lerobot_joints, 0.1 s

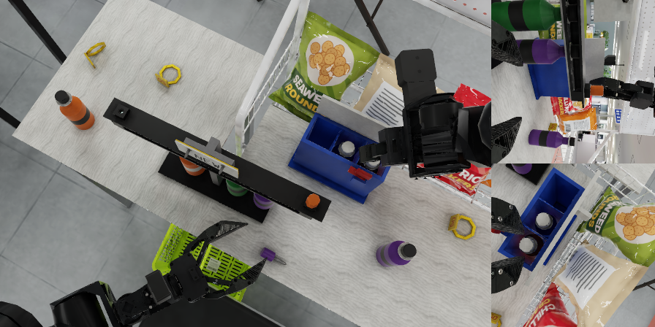R joints -97 -25 93 -69 -138 72 -46, 521 -80 199, 16 10 -98, 53 -85 0, 33. L joints 37 30 -25 -114 7 -22 2, 295 47 108, 83 -55 -8, -55 -84 3, 73. Camera 208 27 975, 23 12 -96, 46 -89 0
{"right_j1.pos": -97.3, "right_j2.pos": -24.6, "right_j3.pos": 93.3, "right_j4.pos": -68.5, "right_j5.pos": -138.1, "right_j6.pos": 72.5, "right_j7.pos": -45.6, "right_grip.pos": 36, "left_j1.pos": 37.2, "left_j2.pos": 30.1, "left_j3.pos": -24.6, "left_j4.pos": -113.5, "left_j5.pos": 6.7, "left_j6.pos": -22.0, "left_j7.pos": 1.5, "left_grip.pos": 78}

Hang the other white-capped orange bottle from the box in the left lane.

{"right_j1.pos": -96.5, "right_j2.pos": -24.8, "right_j3.pos": 93.4, "right_j4.pos": -69.2, "right_j5.pos": -136.8, "right_j6.pos": 71.6, "right_j7.pos": -44.7, "right_grip.pos": 35, "left_j1.pos": 37.2, "left_j2.pos": 30.1, "left_j3.pos": -24.6, "left_j4.pos": -113.5, "left_j5.pos": 6.7, "left_j6.pos": -22.0, "left_j7.pos": 1.5, "left_grip.pos": 78}
